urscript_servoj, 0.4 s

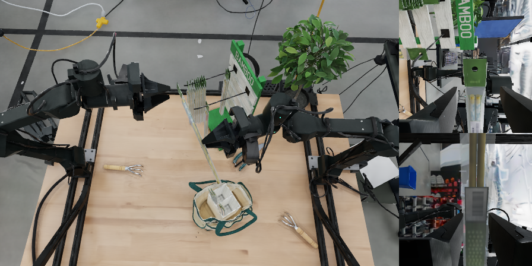R joints -5 80 70 14 -27 -89, -40 -9 425, -38 92 8, 1 -8 100, 21. L joints 17 65 76 -20 6 -88, 91 98 437, 19 -97 -14, 1 -14 99, 37. Camera -292 1 1032, 42 1 -91, 3 -100 0
servoj([-0.0799, 1.3912, 1.2265, 0.2506, -0.4767, -1.5538]) # right
rq_move(187) # right
servoj([0.3040, 1.1351, 1.3276, -0.3432, 0.1047, -1.5374]) # left
rq_move(136) # left

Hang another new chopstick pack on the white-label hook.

rq_move(222) # right
servoj([0.3017, 1.2511, 1.3605, -0.2557, 0.1173, -1.5530]) # left
rq_move(146) # left
